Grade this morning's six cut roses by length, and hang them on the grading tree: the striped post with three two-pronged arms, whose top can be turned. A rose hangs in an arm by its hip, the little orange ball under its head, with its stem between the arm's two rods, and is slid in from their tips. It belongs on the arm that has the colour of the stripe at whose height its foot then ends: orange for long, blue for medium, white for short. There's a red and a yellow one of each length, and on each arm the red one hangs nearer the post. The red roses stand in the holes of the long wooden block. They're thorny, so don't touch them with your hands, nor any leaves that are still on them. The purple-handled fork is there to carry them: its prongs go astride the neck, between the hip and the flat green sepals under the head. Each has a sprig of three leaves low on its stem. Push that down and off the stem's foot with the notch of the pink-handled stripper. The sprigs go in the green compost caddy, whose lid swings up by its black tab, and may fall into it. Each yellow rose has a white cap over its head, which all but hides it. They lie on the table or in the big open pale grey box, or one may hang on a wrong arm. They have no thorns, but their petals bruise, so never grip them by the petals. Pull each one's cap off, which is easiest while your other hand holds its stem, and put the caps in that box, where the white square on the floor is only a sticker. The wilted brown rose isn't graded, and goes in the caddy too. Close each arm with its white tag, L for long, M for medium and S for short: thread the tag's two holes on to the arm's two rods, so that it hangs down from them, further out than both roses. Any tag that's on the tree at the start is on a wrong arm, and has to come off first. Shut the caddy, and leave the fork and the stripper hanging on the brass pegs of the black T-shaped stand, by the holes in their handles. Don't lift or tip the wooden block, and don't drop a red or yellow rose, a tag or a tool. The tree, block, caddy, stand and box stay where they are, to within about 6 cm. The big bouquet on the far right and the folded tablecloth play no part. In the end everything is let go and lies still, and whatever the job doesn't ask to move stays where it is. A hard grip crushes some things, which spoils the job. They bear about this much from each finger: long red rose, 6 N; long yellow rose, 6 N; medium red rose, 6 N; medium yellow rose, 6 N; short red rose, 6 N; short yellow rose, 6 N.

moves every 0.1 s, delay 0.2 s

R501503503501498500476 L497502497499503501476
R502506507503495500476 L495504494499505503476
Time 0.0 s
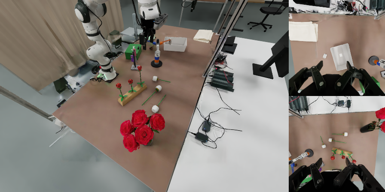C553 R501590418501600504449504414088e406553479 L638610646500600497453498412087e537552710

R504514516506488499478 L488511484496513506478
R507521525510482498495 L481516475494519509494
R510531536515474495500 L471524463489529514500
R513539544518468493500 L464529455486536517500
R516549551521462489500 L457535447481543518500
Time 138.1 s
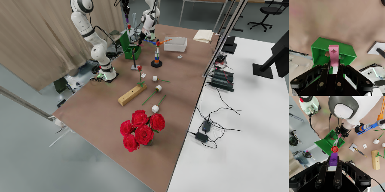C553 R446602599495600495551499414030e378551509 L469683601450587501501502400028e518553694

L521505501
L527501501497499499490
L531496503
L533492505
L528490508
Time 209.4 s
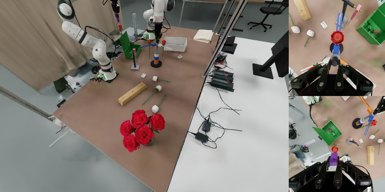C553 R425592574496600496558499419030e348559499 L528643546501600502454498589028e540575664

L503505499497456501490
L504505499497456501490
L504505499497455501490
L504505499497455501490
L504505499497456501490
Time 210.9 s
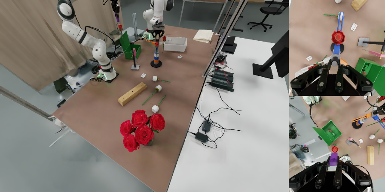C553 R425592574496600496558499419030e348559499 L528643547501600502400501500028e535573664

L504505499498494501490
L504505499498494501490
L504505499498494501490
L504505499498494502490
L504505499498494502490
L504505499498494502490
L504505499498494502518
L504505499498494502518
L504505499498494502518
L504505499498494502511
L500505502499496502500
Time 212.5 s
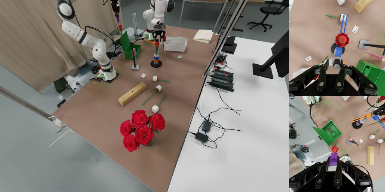C553 R425592574496600496558499419030e348559499 L530645545501600500400501495045e536573664

L496499505
L496499505
L496499505
L498499505
L499499505
L501497505
L502495504
L502489503
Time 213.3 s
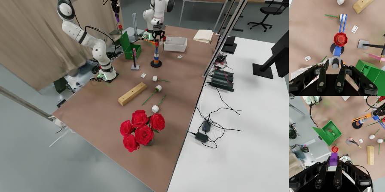C553 R425592574496600496558499419030e348559499 L528645545500600500400500495045e535573665

L503484503
L503476503
L503469503
L503463503
L501460502
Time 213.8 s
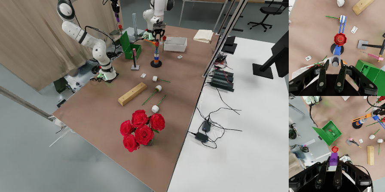C553 R425592574496600496558499419030e348559499 L529641546500600499400500494045e535572666

L499467501
L498475500
L499486500
L500493500
L500498499
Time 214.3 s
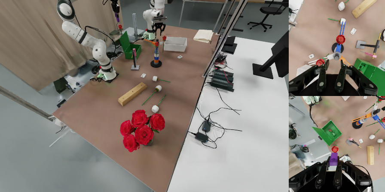C553 R425592574496600496558499419030e348559499 L529629546501600498400501493045e534571666

hold
hold
L501498504502499501526
L501497509502497500526
R506498501500498500490 L501493522500490499525
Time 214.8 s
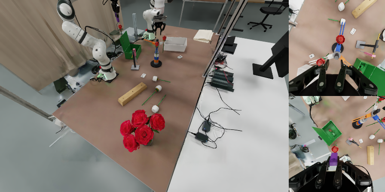C553 R425592574496600496558499419030e349559499 L529628547501600499400501493046e533570667

R512497502 L502489536500484498512
R529495505500495500490 L505486558498474495500
R545494507500494500490 L509485574497467492500
R561500508499492500490 L512490590495461490500
R570506509498491500490 L515496600495456489500
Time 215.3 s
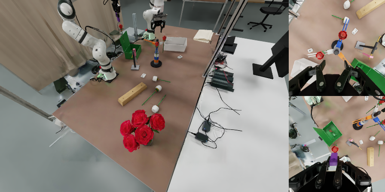C553 R428591575497600497561500420030e351558499 L528626554500600499403500475072e531565674

R572516511497490501490 L517504604493455488500
R570523512497490501490 L518510605492454488500
R566529512498490501490 L517513598491458489500
R562533511498490500490 L516514591491462490500
R555536510498491499490 L515513579491468491500
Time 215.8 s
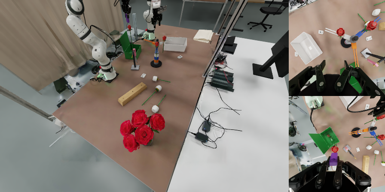C553 R453597578496600497569501427030e368552503 L529624585510599498431506428072e516551706

R550538509498491499490 L514510569491473492500
R540535507498492498490 L513508555492479494500
R533531506498494498490 L511505544493484495500
R526522500497496498490 L510503531494488496500
R522514494497497498490 L508501522495492496500
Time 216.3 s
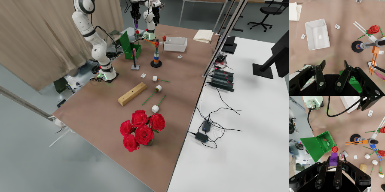C553 R473611581495600498576502435030e385550505 L533628612519598496463504407072e499553732

R519508489497497497490 L506500513496495497500
R519503487497498497490 L505499507497497498500
R517501487497498497490 L504499503498498498500
R515501489498499497490 L504498501
R511501493498499498490 L504498500
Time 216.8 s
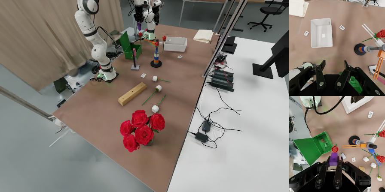C553 R480616579495600497577502436030e391550505 L534629619522598495471501404072e494556740

R507501496498499498490 L504498500
R505501497498498498490 L504498500
R504500498498498498490 L504498500
R504500498498498498490 L504498500
R504500498498499498490 L503498501
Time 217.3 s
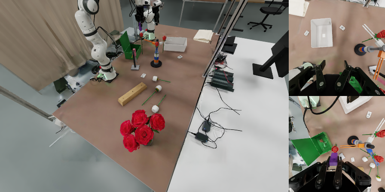C553 R482617577495600497577502436030e392550505 L534629619522597495472501404072e494556740

R504500498498499498490 L502498502
R504500498498499498490 L500499502
R504500498497499498490
R503500498497499498490
R503500498498499498490
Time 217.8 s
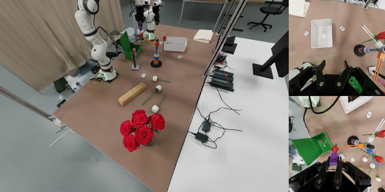C553 R483617577495600497577502437030e392550505 L535629619522597494472500404072e493556740

R503500499498499498490
R503500499498499498490
R503500499498499498490
R503500499498499498490
R503500499498499498490
R503500499
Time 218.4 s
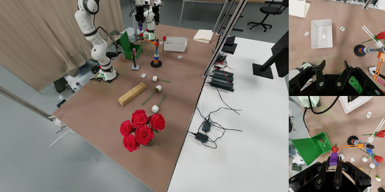C553 R483617577496600497577502437030e392550505 L535629619523597494472500404072e492556740

hold
hold
R499501502
R499501502
hold
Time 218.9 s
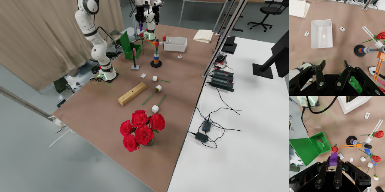C553 R484616576497600495578499437030e392550505 L535629619523597494472500404072e492556741

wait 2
R501500499
R503500498
R505500496
R508499494500499500490
R510499492
R511499491
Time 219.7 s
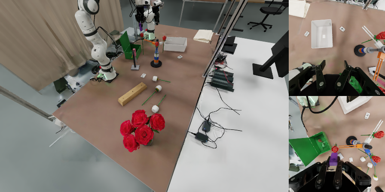C553 R484617576498600495578499438030e392550505 L535629619523597494472500404072e492556741

R512499490
R513498489
R513498489
R513498489
R511498490
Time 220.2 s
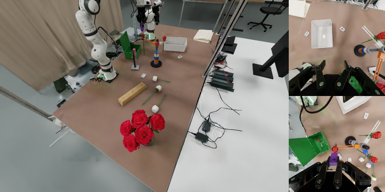C553 R487617574498600495579499438030e394550505 L535629619523597494472500404072e492556741

R510498491
R507498493
R504498495
R502498496
R502498496
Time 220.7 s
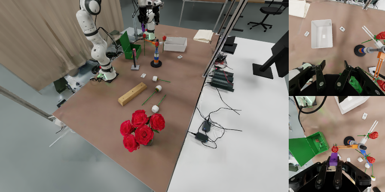C553 R491617572498600495579499438030e396551505 L535629619523597494472500404072e492556741

R502498496
R502498496
R502498496
R502498496
R501498497
R500498498
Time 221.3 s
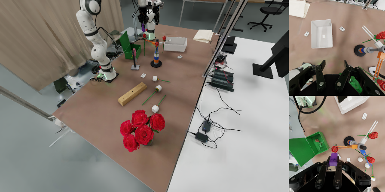C553 R491617571498600495579499438030e396551504 L535629619523597493472500404072e492556741

R499499499
R498499500
R498499500
R498499500
R498499500
R498499500
R498499500
R498500500
R498500499
R498500499
R498500499
R498500499
R498500499
R498500500
R497500500
R498500500
R498500500
R498500500
R502500496
R507500493
R515500487
R521500483
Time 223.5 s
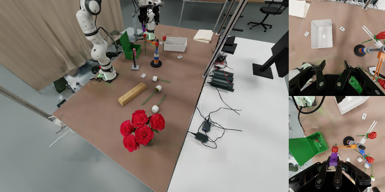C553 R492617570498600495579499438030e396551504 L535629619523597493472500404072e492556741

R526500481
R528501481
R529501482
R529501482
R525502485
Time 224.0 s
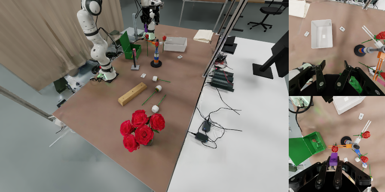C553 R499616564498600496578499438030e399551503 L535629619523597493472500404072e492556741

R522503487
R516505491
R511506494
R507506497
R505506499
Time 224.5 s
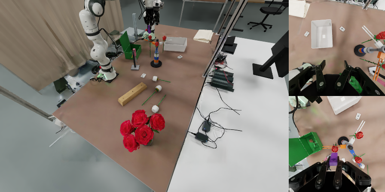C553 R507617558497600496578500438030e404552502 L535629619523597493472500404072e492556741

R504505500
R504504500
R502504497
R500503495
R497503491
R494504487
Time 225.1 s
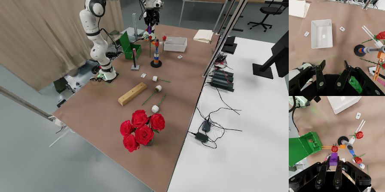C553 R507618558497600496578500438030e405552502 L535629619523597493472500404072e492556741

R490504484
R487503483
R482502480
R479502479
R480502481
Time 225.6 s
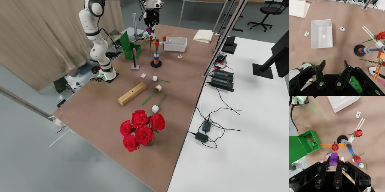C553 R507618554496600495579500439030e403552502 L535629619523597494472500404072e492556741

R482502484
R487502490
R491503495
R494503498
R496504499
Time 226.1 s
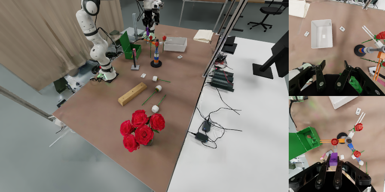C553 R502618548496600494579499439030e397550502 L535629619523597494472500404072e492556741

R497504499
R497503500
R497503500502501498490
R497503500502500498490
R497503500502501498490
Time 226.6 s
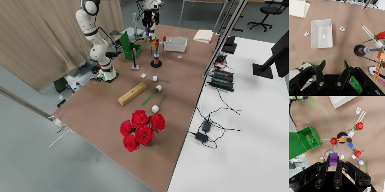C553 R502618548496600493579499439030e396550502 L535629619523597494472500404072e492556741

R497503500502501498490
R497503500502501498490
R497502500502501498490
R497502500502501498490
R497502500502501498490
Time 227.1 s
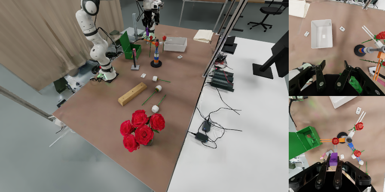C553 R502618548496600493579499439030e396550502 L535629619523597494472500404072e492556741

R497502500502501498490
R497502500502501498490
R497502499
R497502499
R498501499
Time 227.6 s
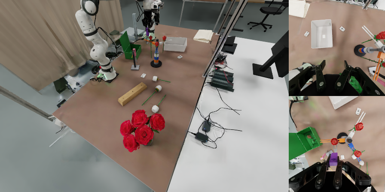C553 R501618548497600495579499438030e395550502 L535629619523597494472500404072e492556741

hold
hold
R501500502
R502500502
R502500502
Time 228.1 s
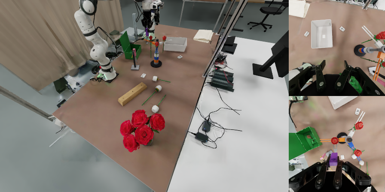C553 R500619547498600495578498438030e392550502 L535629619523597493472500404072e492556741

R502501502
R502501502
R501501502
R501501502
R501501502
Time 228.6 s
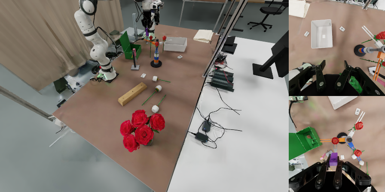C553 R501619548498600495579498438030e392550502 L535629619523597493472500404072e492556741

R501500502
R501500502
R501500502
R501500502
R502500502
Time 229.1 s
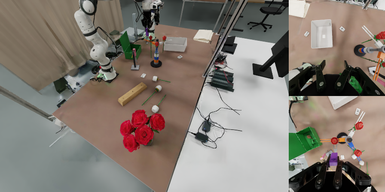C553 R501619548498600495579498438030e392550502 L535629619523597493472500404072e492556740

R501500502
R502500502
R502500502
R502500502
R502500502
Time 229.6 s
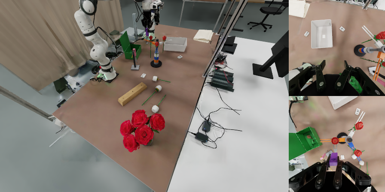C553 R501619548498600495579498438030e392550502 L535629619523597493472500404072e492556740

R502500502
R502500502
R502500502
R502500502
R502500502
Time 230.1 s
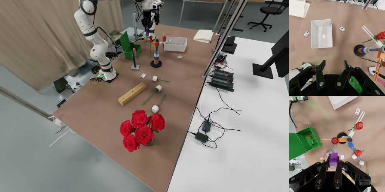C553 R501619548498600495579498438030e392550502 L535629619523597493472500404072e492556740

R501500502
R501500502
hold
hold
hold
hold
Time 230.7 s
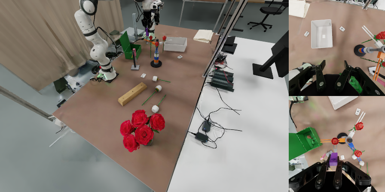C553 R501619548498600495579499438030e393550502 L535629619523597493472500404072e492556741

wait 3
R498495497 L494500499
R496489494 L488500499
R492480490 L469501497499500499500
R487472486 L453502496499500498500
R474472481500497500490 L432503497499499496500
R461474477500494500490 L420502499499498495500
R445479466501490500490 L413502503499497495500
R432484456502487500490 L413501505499497495500
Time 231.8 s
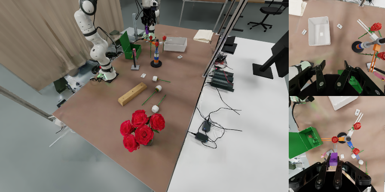C553 R499612546497600496580500440030e390550502 L520630617524597492469500405072e491557741

R431500443503484499490 L415502507499496495500
R435515435504482499490 L417503507499496495500
R447538431503482498490 L417505507499496495500
R458555432503483498490 L417507506499496495500
R469570439501485497490 L418509504500496496500
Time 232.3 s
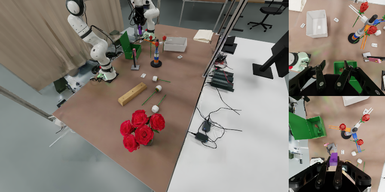C553 R481608529496600499590503457030e370551501 L485631618529595490468499405072e487559742

R474577444499486497490 L418511502500496496500e488498467
R473581450497487497490 L419513500501495497500e485499460
R471582453495488496490 L419514498501495496500
R467581460495490496490 L423514496500496495500
R464580465495491495490 L425514494500496494500
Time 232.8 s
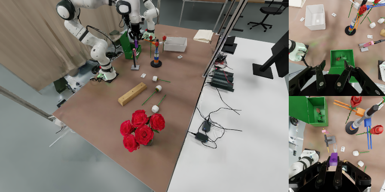C553 R472632508496600501597504475030e356555498 L450635620534593487468499405072e481561736

R463572473495492495490 L435515493499496494500
R463566478495493495490 L442518493499496493500
R467553484496494495490 L456520491498495492500
R472544488497495496490 L466524489497495491500
R480529495497496496490 L478525488497495490500
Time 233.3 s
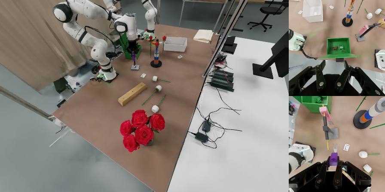C553 R462661499497600498599503485030e350558497 L420638621533594489467500405072e471565723

R487518502498498496490 L486525488497495490500
R493508505498498496490 L495521489497495491500
R496503507498499496490 L501518491498495493500
R496501504498501496490 L505516492498495494500
R496501501498502497490 L506515494499495495500
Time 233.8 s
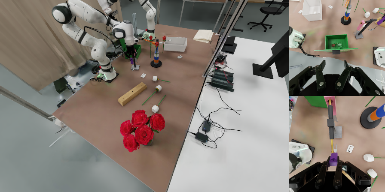C553 R457670500498600497599502490030e347559496 L410641619537592487467500405072e463572719

R495501499498502497490 L507516494499495495500
R495501498499502497490 L507516494499495495500
R495501498499502497490 L507516495499495495500
R495501498499502497490 L507516495499495495500
R495501498499502497490 L507516495499495495500
R495501498499502497490 L507516495499495495500
R496501498499502497490 L507516495499495495500
R496501498499502498490 L506515494498496495500
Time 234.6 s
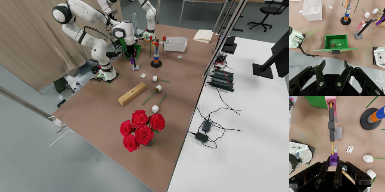C553 R457670501498600496600501490030e347559496 L410641619537592487468500405072e462573718

R498500498 L503512495498498495500
L501508497498499496500
L499504499
L500502499
hold
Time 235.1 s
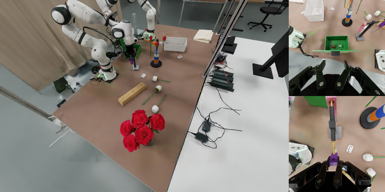C553 R456670501500600495599499489030e344561496 L411644618540591488471500404072e459575718

hold
L501502499
L501502500
hold
hold
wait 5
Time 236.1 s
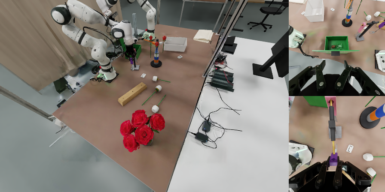C553 R456670500500600495599499488030e344561496 L412644618541590488471500404072e459576718

hold
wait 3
R500500502 L503503499
R501501503 L507507498
R502501505 L513517496
R502501505 L519526495
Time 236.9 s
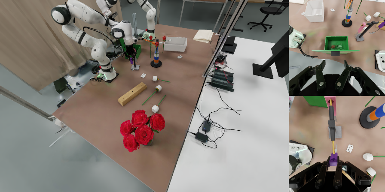C553 R456670500500600495599499488030e344561496 L411645618542590487471500404072e458576718

R502501505 L520530494
R501501504 L518530496
R501501503 L514527498
R501501503 L511525500500503501500
R501501503 L509522501500503501500
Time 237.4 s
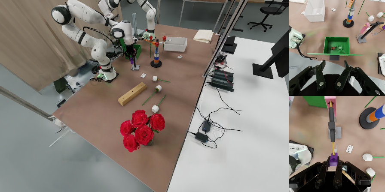C553 R457670501501600495599499488030e344561496 L417651615543590489474500403072e458577718

R501501503 L508519501500504501500
R501501503 L505515501500504501500
R501501503 L503511502500504501500
R501501503 L502509502500504501500
R501500503 L501508502500504501500
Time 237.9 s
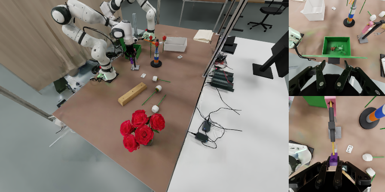C553 R457670501501600495599499488030e344561496 L419656615543590489475500403072e458577719

R501500502 L502507502500504501500
R501499502 L502507502500504501500
R501498501 L502507502500504501500
R501498501 L502508502500504501500
R501498501 L502508503500504501500
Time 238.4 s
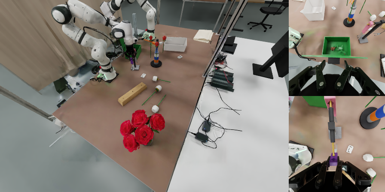C553 R457671502500600495599499488030e345560496 L419656615543590489475500403072e458577719

R501498501 L502507503501504501500
R501498501 L502505503501503501500
R501498501 L501504502501503501500
L501504502501503501500
L501504502501503501500
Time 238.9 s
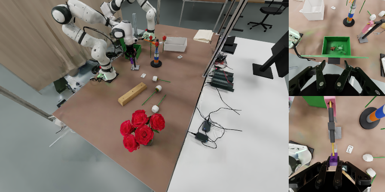C553 R457671502500600495599499488030e345560496 L420657615542590488474499403072e458577720

L501504502501503500500
L501504502501503500500
L501504502
L501503501
L501503501
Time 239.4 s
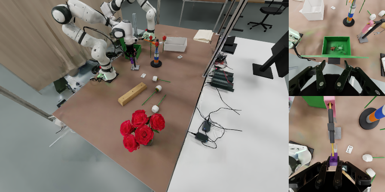C553 R457670502500600495599499488030e345560496 L420658615542590488474500404072e458577720

L501503501
L501502501
L501502501
L501502501
hold
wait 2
